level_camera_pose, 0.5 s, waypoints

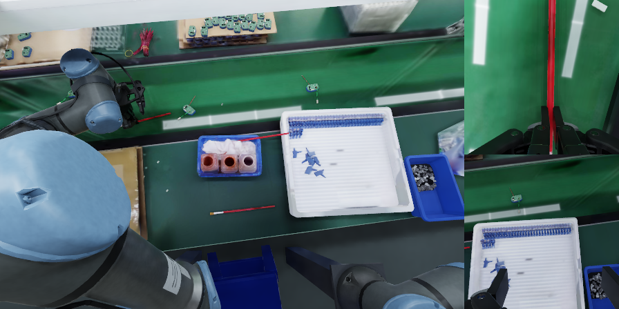R 443 308 169, -1 87 50, 100 1 1, 88. L -351 732 344, 0 100 0, 28 0 -96, 6. Camera 738, 1 96 28, 100 -1 0
R611577292499587550600501501088 L412683336500600500528500404006

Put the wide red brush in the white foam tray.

L414676335500600499528499404000
